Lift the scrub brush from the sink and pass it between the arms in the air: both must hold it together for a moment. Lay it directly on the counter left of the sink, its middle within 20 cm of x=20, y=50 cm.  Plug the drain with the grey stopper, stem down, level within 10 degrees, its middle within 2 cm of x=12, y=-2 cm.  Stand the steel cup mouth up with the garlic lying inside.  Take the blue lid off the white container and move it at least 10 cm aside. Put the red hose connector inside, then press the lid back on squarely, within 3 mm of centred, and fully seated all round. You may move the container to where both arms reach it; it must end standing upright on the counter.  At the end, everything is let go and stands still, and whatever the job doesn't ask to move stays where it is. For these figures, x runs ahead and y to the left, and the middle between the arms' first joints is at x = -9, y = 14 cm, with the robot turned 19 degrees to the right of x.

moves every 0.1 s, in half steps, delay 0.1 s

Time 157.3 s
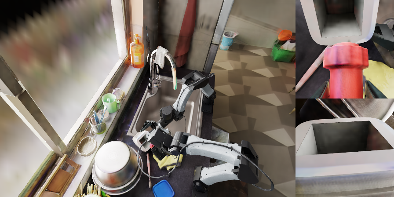C547 R496724382423517438446431548089 L512710359474587542571487570036

R507486500 L473458513509496515490
R506486499 L474458512508498517490
R506484499 L474458512506498516490
R503484499 L474460512506498516490
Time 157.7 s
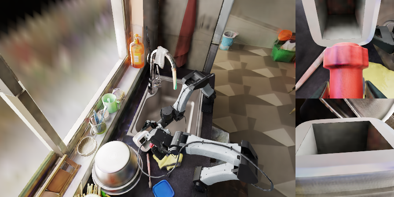C547 R496724382423517439447430548089 L511709359473587542570487570035

R503486499 L476464511506500516490
R500492500 L487478506505500510490
L494488501
L499492502
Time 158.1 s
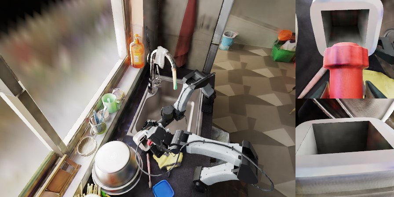C547 R497722382422515439448430549089 L508705360468584544570490570035

L500494500
hold
hold
hold
